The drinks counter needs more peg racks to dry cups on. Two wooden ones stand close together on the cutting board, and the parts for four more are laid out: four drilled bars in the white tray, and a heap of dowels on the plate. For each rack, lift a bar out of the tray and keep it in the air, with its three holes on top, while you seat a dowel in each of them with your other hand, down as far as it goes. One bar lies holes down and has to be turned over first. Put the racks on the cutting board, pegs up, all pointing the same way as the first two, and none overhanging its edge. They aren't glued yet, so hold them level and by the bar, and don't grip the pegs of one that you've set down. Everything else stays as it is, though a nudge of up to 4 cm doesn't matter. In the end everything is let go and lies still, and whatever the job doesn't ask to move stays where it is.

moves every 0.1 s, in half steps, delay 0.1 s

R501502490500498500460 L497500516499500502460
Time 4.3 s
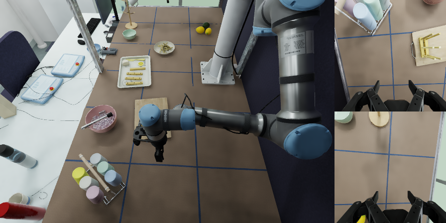C556 R503700725509599510498490600088 L495702324512599498509501600088

R500504477500496500460 L493502531501500504460
R500506456498494499460 L486504563501498511460
R500508437498490501490 L480504588500498515490
R501512413498486501460 L472506623500496521460
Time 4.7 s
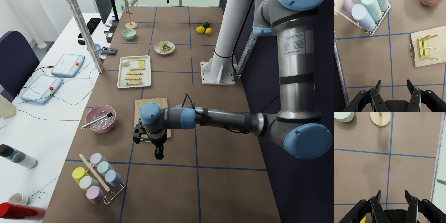C556 R503701723509599510497490599066 L495703328510599498509501600072

R502514392497484503460 L466506653501496525467
R504516374495480503469 L460508678500496529481
R504518359495478503468 L457508698501494532484
R504520353495478503480 L454508707501494534488
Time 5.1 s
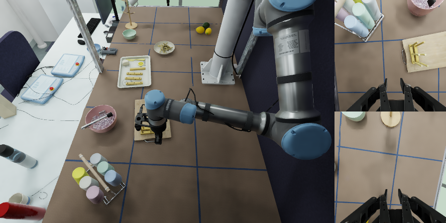C556 R503702711507599509490492599029 L491704344500600498507502600039

R503520347495476503495 L453508716502494536500
R504520345495476503500 L452508719502494536500
R504520345496476501500 L452508721504494537500
R504520345496476501500 L452508721504494537500
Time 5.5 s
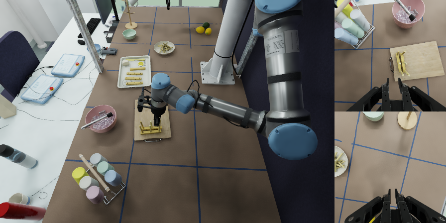C556 R503705693506600508481493598016 L485705369486599497504504600032

R504520345496476501500 L452508721504494537500
R502520344495476503500 L452510721502494536500
R504520345495476503500 L454512722502494536500
R504520345495476503500 L454520722502494536500
